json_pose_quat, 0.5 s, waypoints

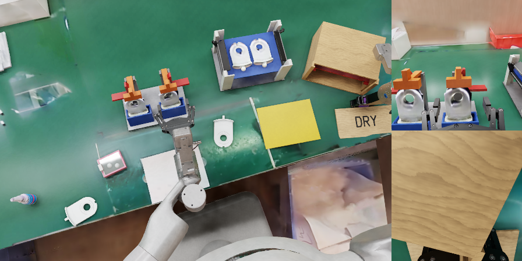R 318 -559 15, 13 -4 -99, -26 -97 0, 51. L 463 0 121, 99 -10 -11, -11 -99 0, 70. Camera 173 37 1036, 22 -8 -97, -33 -94 0
{"right": {"position": [0.318, -0.559, 0.015], "rotation": [0.011, 0.989, -0.129, 0.069], "gripper": 0.051}, "left": {"position": [0.463, 0.000, 0.121], "rotation": [0.036, 0.744, -0.039, 0.666], "gripper": 0.070}}

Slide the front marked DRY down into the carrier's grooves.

{"right": {"position": [0.320, -0.561, 0.016], "rotation": [0.012, 0.989, -0.130, 0.072], "gripper": 0.052}, "left": {"position": [0.463, 0.000, 0.120], "gripper": 0.071}}
